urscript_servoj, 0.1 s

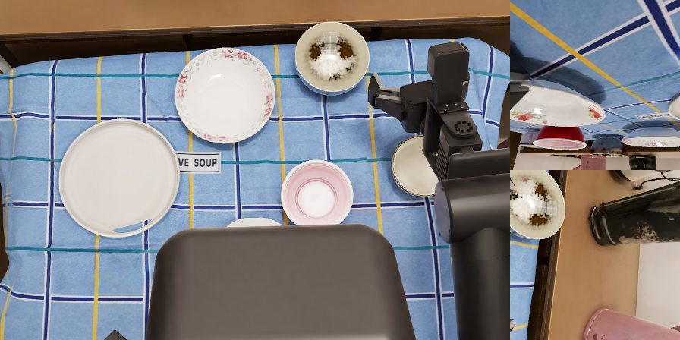R joints 12 -10 0 -123 -7 53 6, 467 -230 155, 81 13 -57, 16 -99 1, 107. L joints 56 20 -25 -105 77 -4 -15, 93 61 30, 72 -51 -47, 39 -27 88, 5. Camera 102 12 1084, 22 0 -98, -1 -100 0
servoj([0.2136, -0.1738, 0.0009, -2.1383, -0.1156, 0.9257, 0.1028]) # right
rq_move(0) # right
servoj([0.9855, 0.3469, -0.4421, -1.8335, 1.3491, -0.0726, -0.2620]) # left
rq_move(244) # left

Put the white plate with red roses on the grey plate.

servoj([1.0188, 0.4038, -0.4080, -1.9297, 1.3899, -0.0563, -0.2217]) # left
rq_move(255) # left
